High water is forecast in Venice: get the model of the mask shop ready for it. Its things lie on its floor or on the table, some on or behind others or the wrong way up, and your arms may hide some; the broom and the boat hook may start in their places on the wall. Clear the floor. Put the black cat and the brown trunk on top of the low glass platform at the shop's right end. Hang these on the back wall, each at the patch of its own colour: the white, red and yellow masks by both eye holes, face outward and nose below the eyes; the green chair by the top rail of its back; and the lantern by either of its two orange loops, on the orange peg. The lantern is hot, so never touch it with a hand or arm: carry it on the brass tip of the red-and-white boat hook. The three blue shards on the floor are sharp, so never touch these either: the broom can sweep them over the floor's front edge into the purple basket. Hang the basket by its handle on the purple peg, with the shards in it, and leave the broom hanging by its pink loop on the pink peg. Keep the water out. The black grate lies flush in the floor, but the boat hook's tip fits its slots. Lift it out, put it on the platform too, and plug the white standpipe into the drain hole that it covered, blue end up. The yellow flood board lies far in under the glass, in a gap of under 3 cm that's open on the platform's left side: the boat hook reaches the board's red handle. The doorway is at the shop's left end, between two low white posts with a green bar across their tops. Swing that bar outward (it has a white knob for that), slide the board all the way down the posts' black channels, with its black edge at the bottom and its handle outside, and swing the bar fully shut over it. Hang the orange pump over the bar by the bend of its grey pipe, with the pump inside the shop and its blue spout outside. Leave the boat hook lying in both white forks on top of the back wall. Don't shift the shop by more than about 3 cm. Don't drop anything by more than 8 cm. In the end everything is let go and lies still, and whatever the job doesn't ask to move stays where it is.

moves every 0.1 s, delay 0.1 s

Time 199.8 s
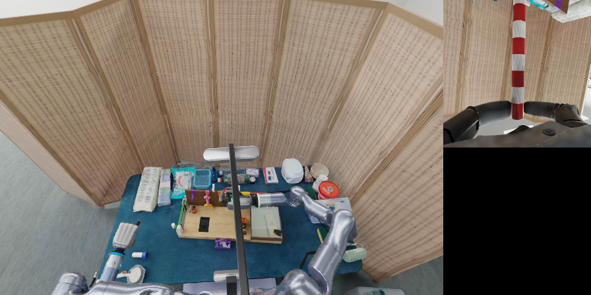C546 R501705384450523583417512446012e603679328 L393749355507590543521456587063e388673285

R485502507500494501493
R485502507500494502493
R488502505499495502493
R493501502499497501493
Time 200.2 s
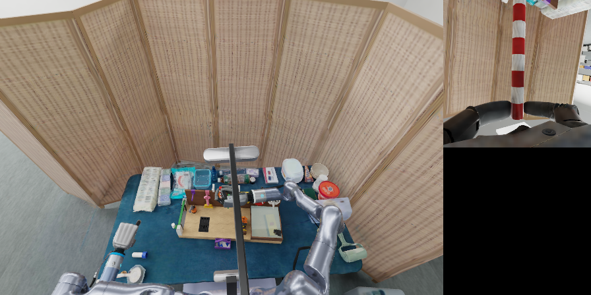C546 R495705387443522579421510440012e596683334 L393749355507590543521456587063e388673285

R496500503500497500493
R497501506500497501493
R496501507500497501493
R496502505500497501493
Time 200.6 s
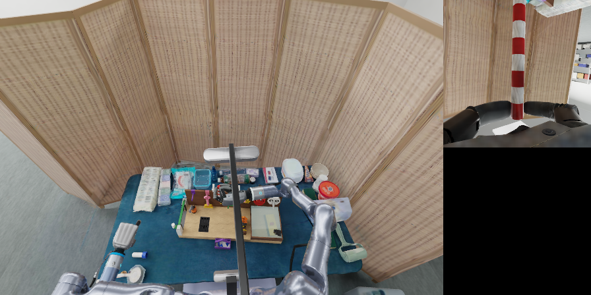C546 R493706389439522577423509437012e591686337 L393749355507590543521456587063e388673285

R496501505500497501493
R497502504
R498500502
hold
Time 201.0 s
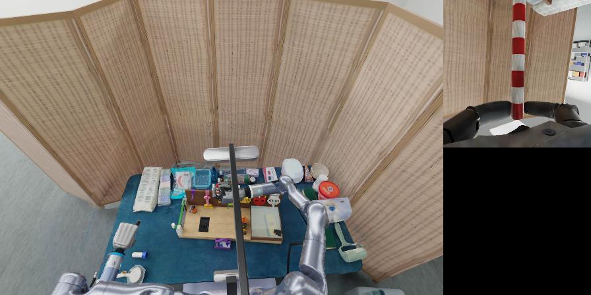C546 R492706391437521575425508434012e587688339 L393749355507590543521456587063e388673285

hold
hold
R500506491502497500493 L511497500498503497500
R501511482504495500493 L523493501495505495500
R503517474505492501493 L531491501493507494500
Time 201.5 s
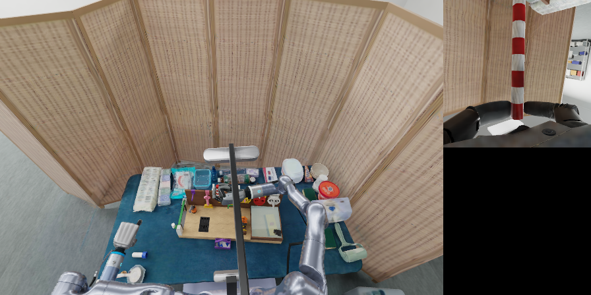C546 R492707388435519573427510433012e587689339 L396748356511590541522457588063e389671286

R503518471506491501493 L534491500491509493500
R502516477504493500493 L526493500493507494500
R502515476504492501493 L524494501493507495500
R503517472506490501493 L529496500492508494500
